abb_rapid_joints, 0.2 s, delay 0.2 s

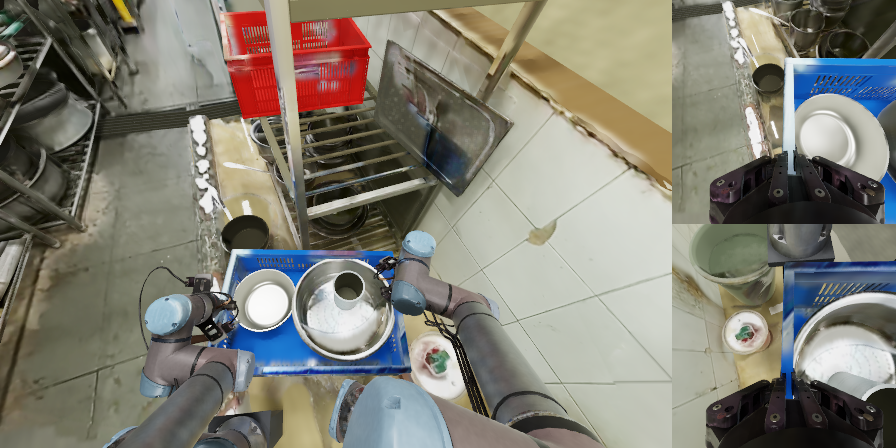R joints 64 -90 136 -125 -96 -21, 338 -265 591, -20 -2 -98, 6 100 -3, 9. L joints 80 -92 153 -170 -88 -185, 375 299 587, 31 -2 -95, -6 -100 0, 10. Camera 133 -8 1432, 53 -8 -85, -8 -100 4
T_ROB_R: MoveAbsJ [64.1,-90.0,135.9,-125.3,-96.0,-21.0], vmax, fine, tool0;
T_ROB_R: g_MoveTo 9.5;
T_ROB_L: MoveAbsJ [79.8,-91.7,152.7,-169.5,-88.1,-185.2], vmax, fine, tool0;
T_ROB_L: g_MoveTo 9.7;

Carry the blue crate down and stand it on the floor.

T_ROB_R: MoveAbsJ [60.2,-57.6,144.8,-166.5,-96.0,-20.2], vmax, fine, tool0;
T_ROB_R: g_MoveTo 0.2;
T_ROB_L: MoveAbsJ [79.1,-39.9,149.7,-219.2,-89.4,-181.5], vmax, fine, tool0;
T_ROB_L: g_MoveTo 0.0;
